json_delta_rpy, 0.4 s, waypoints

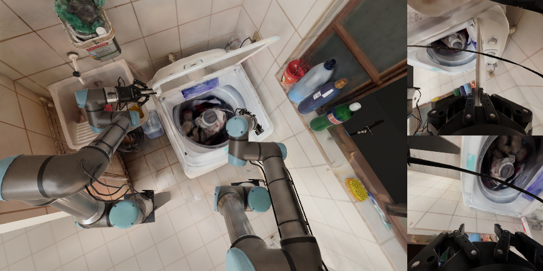R 380 -341 112, 31 -54 -78, 86 50 0, 79. L 561 156 140, 23 -91 -36, 93 10 36, 15. Camera 102 -8 993, 24 -7 -97, -10 -99 5

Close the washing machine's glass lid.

{"right": {"position": {"x": -30.9, "y": -82.0, "z": 159.5}, "rotation": {"roll": -1.3, "pitch": -0.6, "yaw": 4.4}}, "left": {"position": {"x": -58.9, "y": -21.2, "z": -33.2}, "rotation": {"roll": 4.6, "pitch": -12.5, "yaw": -0.6}}}
